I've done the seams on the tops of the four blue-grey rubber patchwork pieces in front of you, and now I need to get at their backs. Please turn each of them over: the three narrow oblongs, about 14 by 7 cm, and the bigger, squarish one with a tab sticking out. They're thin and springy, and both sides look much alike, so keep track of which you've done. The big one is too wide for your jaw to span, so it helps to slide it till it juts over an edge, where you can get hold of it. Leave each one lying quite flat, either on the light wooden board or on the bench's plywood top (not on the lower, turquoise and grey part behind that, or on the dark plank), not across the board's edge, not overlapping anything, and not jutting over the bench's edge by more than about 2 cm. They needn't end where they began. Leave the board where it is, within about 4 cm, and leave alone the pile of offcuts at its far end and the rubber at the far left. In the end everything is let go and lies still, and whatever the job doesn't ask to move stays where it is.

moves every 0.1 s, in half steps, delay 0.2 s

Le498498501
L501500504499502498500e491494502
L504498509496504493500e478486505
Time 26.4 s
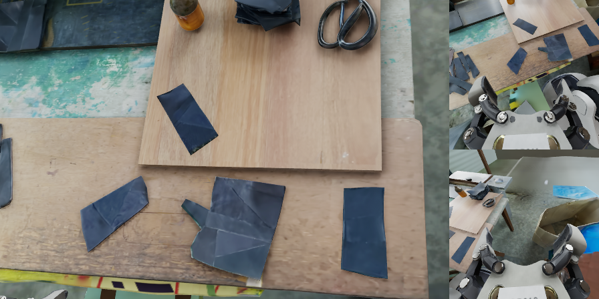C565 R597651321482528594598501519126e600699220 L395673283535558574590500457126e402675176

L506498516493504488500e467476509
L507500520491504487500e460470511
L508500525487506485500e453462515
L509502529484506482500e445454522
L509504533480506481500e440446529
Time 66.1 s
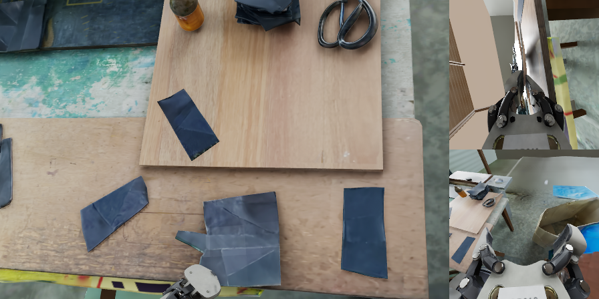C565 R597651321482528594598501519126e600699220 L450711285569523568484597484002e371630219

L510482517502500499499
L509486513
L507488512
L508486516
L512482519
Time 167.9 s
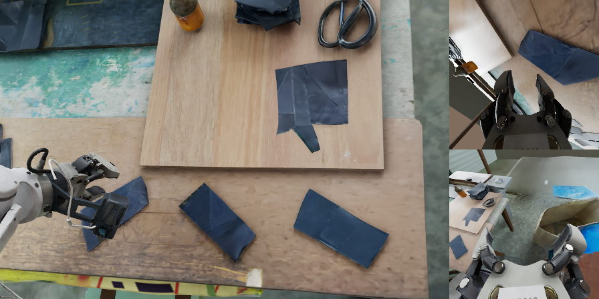C565 R597651321482528594598501519126e600699220 L400712327532586540446551433045e372631227

L496500507498502501500
L494502507
L496500509498500501500
L496500507
L499500506498500501500
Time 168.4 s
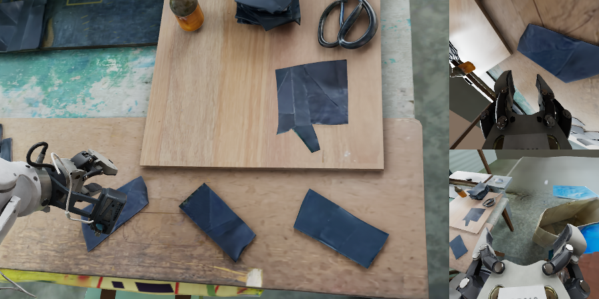C565 R597651321482528594598501519126e600699220 L398713328530588537445548432045e372632229

hold
hold
hold
hold
L501508502
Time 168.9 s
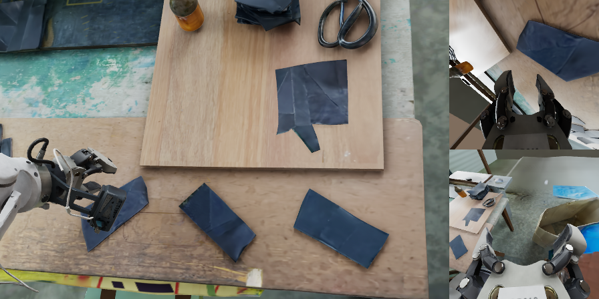C565 R597651321482528594598501519126e600699220 L398713328530588537445547431045e372634231

L501518502
L500522500
L499526498
L499520498
L499514496
L499510496
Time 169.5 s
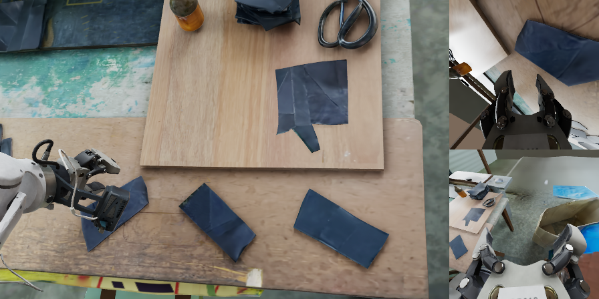C565 R597651321482528594598501519126e600699220 L398717329530588537445547431045e373635231

L499510494
L502508492
L502506490
L502504484
L501504478
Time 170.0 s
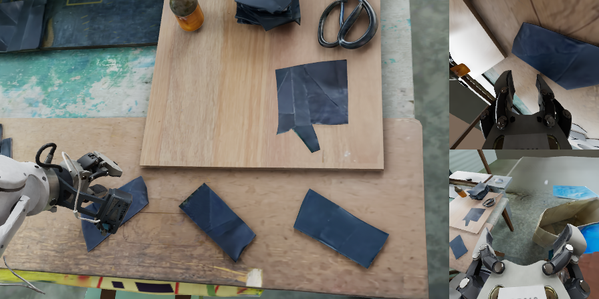C565 R597651321482528594598501519126e600699220 L398718328530588537445547431045e372634231

L502504476
L502504474
L503506472
L503506472
L503508470
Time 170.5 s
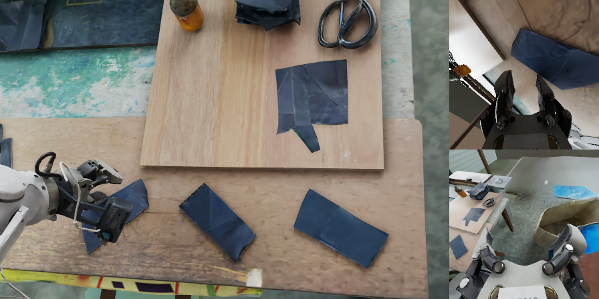C565 R597651321482528594598501519126e600699220 L399717324530588538445548432045e372631227

L503508470
L503508470
L505508470
L505508470
L505508470
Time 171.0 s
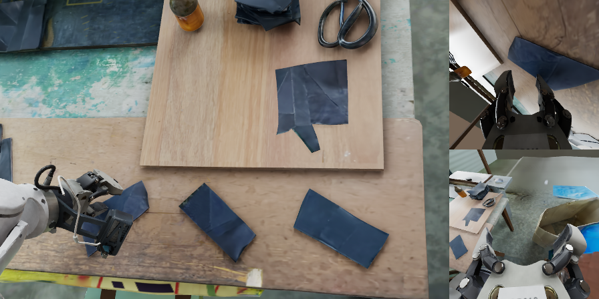C565 R597651321482528594598501519126e600699220 L400717319529588538445548432045e371628224

L503508470
L503508470
L501508478
L503508478
L503508478
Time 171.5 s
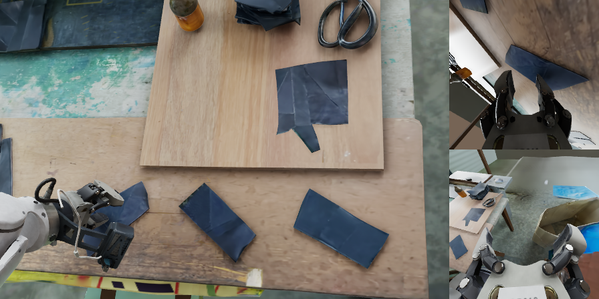C565 R597651321482528594598501519126e600699220 L401717315530588538445548432045e371625221

L504508476
L501508478
L501508478
L503508480
L502508482
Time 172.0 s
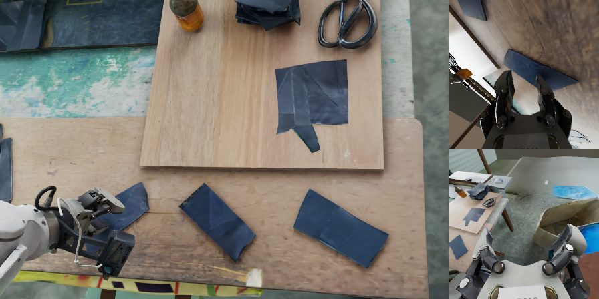C565 R597651321482528594598501519126e600699220 L401717311530588538445548432045e371624220

L502508482
L502508482
L503508480
L502508482
L502508482
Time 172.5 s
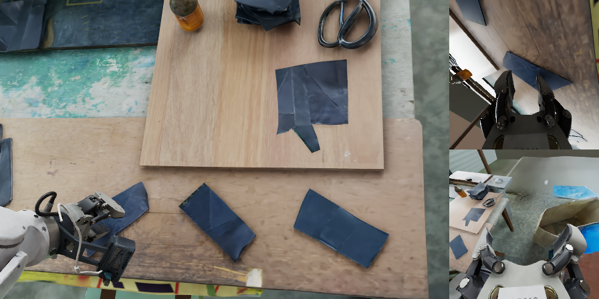C565 R597651321482528594598501519126e600699220 L402717309529588538445548432045e371622218

L502508484
L502508484
L502508484
L500508482
L501508480
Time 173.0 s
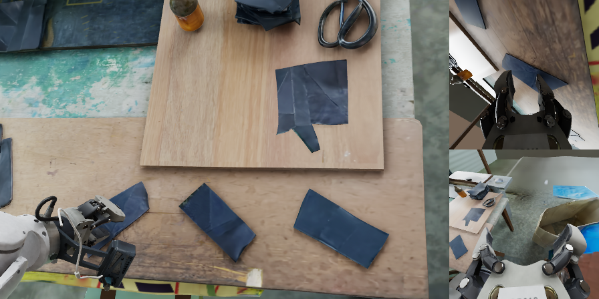C565 R597651321482528594598501519126e600699220 L402717308529588538445548432045e371621217

L503508480
L502508484
L501508488
L500508490
L500508490
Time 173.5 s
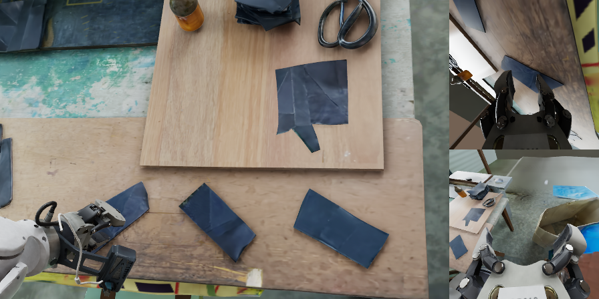C565 R597651321482528594598501519126e600699220 L402717306529588538445548432045e371620216

L500506490
L500506492
L500506492
L500506492
L499506494
L499506494
L499506494
L499506494
L499506494
L499506494
L499506494
L501496496
L500488498
L500478500
L500466508
L499464512
L500476510497476489500
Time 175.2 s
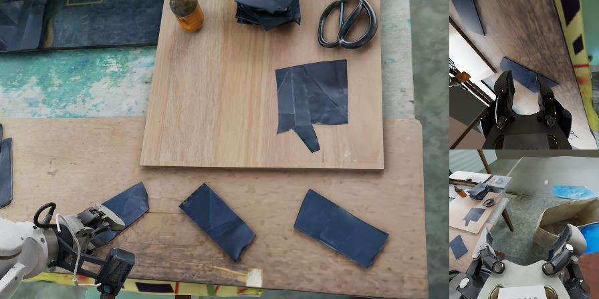C565 R597651321482528594598501519126e600699220 L402715304530589535445546430045e371619215

L500488508488452481500
L496494507478426472500
L498494508472410464500
L498494508470402462500
L498494508469400460500
